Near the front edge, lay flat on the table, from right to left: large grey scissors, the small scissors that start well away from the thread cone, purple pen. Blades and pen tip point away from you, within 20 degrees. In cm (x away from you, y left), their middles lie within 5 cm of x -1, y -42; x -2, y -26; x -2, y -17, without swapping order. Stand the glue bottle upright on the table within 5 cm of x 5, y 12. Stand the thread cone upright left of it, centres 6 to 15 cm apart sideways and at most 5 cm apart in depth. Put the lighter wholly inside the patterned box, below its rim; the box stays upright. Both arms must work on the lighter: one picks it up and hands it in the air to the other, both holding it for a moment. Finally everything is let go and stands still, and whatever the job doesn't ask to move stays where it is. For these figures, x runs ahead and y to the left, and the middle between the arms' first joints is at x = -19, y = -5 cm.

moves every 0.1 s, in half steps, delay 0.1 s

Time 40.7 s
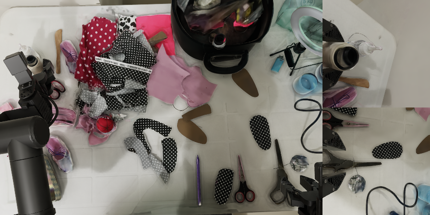C579 R592730242498593538600499507043e604646145 L403742331472568568593501538049e432688206

L519412463e490504471
L521400462e490502477
L509396467
L504410478
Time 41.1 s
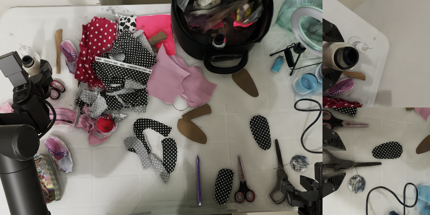C579 R592730242498593538600499507043e604646145 L407725324472568568593501538049e431689203

L505428488
L500462494e492496505
L500484502e486496499
L492498499
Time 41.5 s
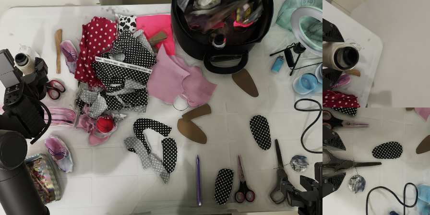C579 R592730242498593538600499507043e604646145 L408714321472567569593500538049e432689204

hold
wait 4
L505500484500502500490
L512500471500504500490
L523502446500508500490
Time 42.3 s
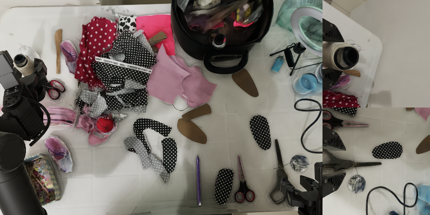C579 R592730242498593538600499507043e604646145 L408713320473567569593500537049e431689202

L528502426500510500490e475504420
L536504401498512500490e469498391
L538506385498514502490
L546506377500516502490
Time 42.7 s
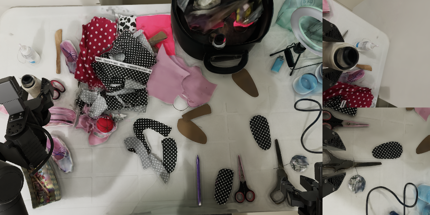C579 R592730242498593538600499507043e604646145 L416713301479567571596500528049e427688182

L548506376500516502490
L549506374498514500490
L547508371498514500490
L547516371498514502490e481398342
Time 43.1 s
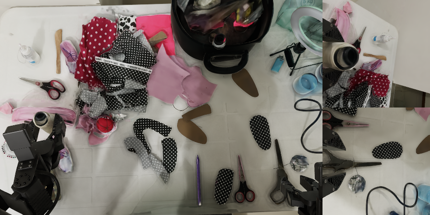C579 R592730242498593538600499507043e604646145 L425713281486566574598500518049e426682158

L551526370496516502490e482372348
L559542372494516500490
L558554374494514500490
L551580394494512498490
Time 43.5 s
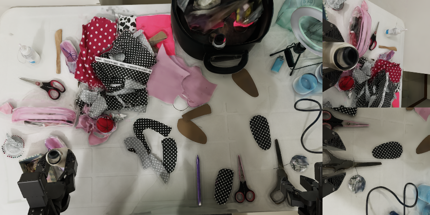C579 R592730242498593538600499507043e604646145 L435718256493565576600502507049e423658130

L539602411494510498490
L521600444494504498490
L513588469
L503558492
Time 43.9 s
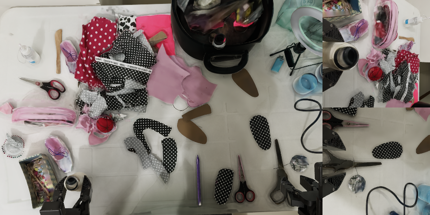C579 R592730242498593538600499507043e604646145 L440734244497567574600501503049e424649124

L502540496
L502528500
L502524502
L502512502502500500518
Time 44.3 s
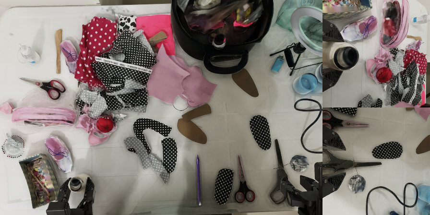C579 R592730242498593538600499507043e604646145 L440743243497568574600500503049e425653125

L502504502502500500518e512504497
L502500500500500500516
L498502498500500500507
hold
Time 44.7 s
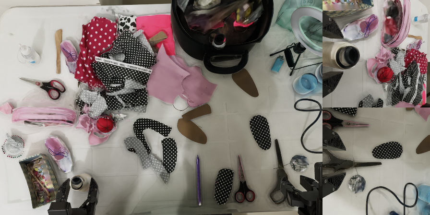C579 R592730242498593538600499507043e604646145 L441743243497567574600500503065e426653125

hold
hold
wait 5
L500478506498500500500
L501458510494500500500
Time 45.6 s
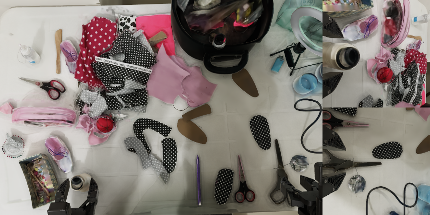C579 R592730242498593538600499507043e604646145 L440742243497568573600500503066e426653125

L500420520492500499500
L500394524490500499500
L484384553494502502500
L465388579496502502500
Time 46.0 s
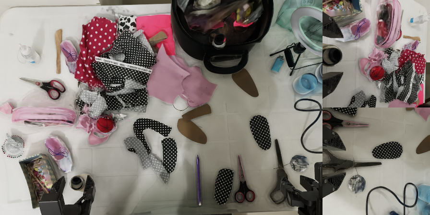C579 R592730242498593538600499507043e604646145 L441726246499575567600499503066e424657129

L437426613502502504500
L416462638510504505500
L410490637508502503500
L415496631506504502500
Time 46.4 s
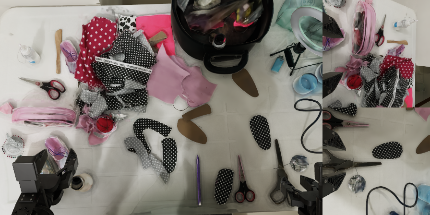C579 R592730242498593538600499507043e604646145 L427719268500574567600500501066e418673149

L419498630506504502500
L421500628504504502500
L423502626504504500500
L421500626
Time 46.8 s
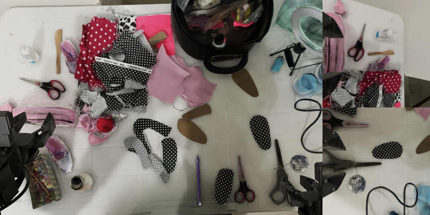C579 R592730242498593538600499507043e604646145 L413719290501573569600500498066e407676170

L422504624502504500500
L425504626504504500500
L436520615
L455536605502502502500
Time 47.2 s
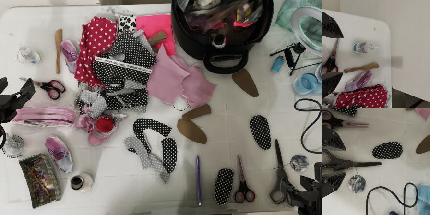C579 R592730242498593538600499507043e604646145 L398721315503571570600500496066e399672190

L480542575
L496536552
L504522524
L503506510
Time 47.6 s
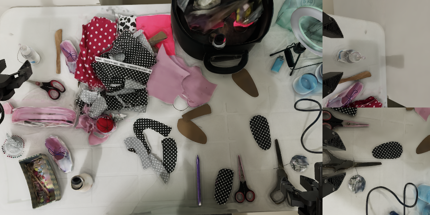C579 R592730242498593538600499507043e604646145 L394729328503571570600501495066e399671203

hold
hold
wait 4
L501512508
L503524518
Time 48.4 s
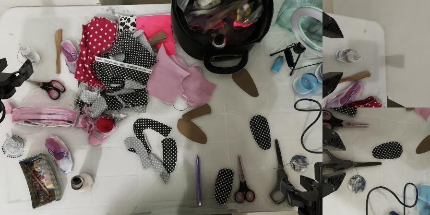C579 R592730242498593538600499507043e604646145 L394729329503571571600501495066e400671204

L508542529
L509550537
L509550539
L505544539
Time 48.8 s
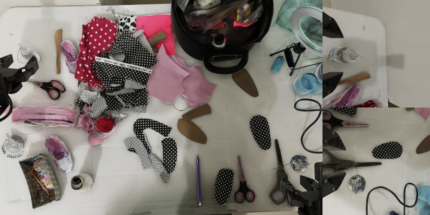C579 R592730242498593538600499507043e604646145 L395737335503571571600501495066e404672210

L501532534
L502526528
L500520520
L501516514
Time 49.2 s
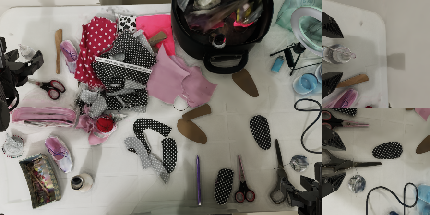C579 R592730242498593538600499507043e604646145 L396744342503571571600501495066e408672218

L499508508500500500460
L500502504500500500460
L498500500500500500465
L500500500500500500483
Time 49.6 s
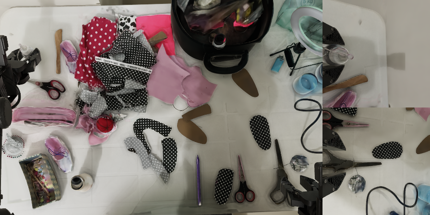C579 R592730242498593538600499507043e604646145 L395745343503571571600501495038e409672220

L500500500500500500486
L500500500500500500486
L500500500500500500486
L500482500
L500462500
L496428502
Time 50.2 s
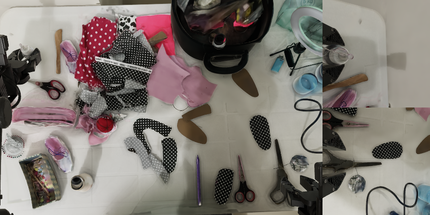C579 R592730242498593538600499507043e604646145 L396744343503571570600501495037e409671219

L494408502
L496394498
L499392492
L499410490
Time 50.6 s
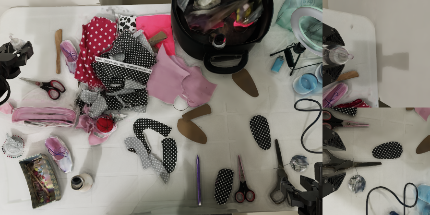C579 R592730242498593538600499507043e604646145 L396727342503571570600501495037e404669217

L497430488
L499464490
L496486498e504504500
Le508506503
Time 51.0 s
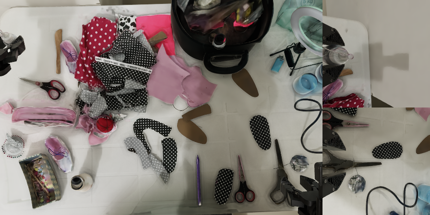C579 R592730242498593538600499507043e604646145 L396715340503571571600501495037e402667216

hold
hold
hold
L509498489
L516500477
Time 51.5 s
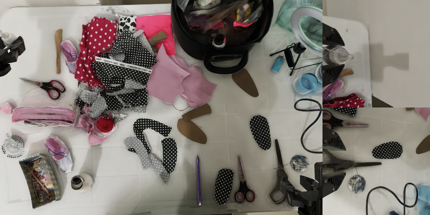C579 R592730242498593538600499507043e604646145 L396715340503571571600501495037e402668215

L534502457
L547502440500498498490
L565502419500496498490
L572502406
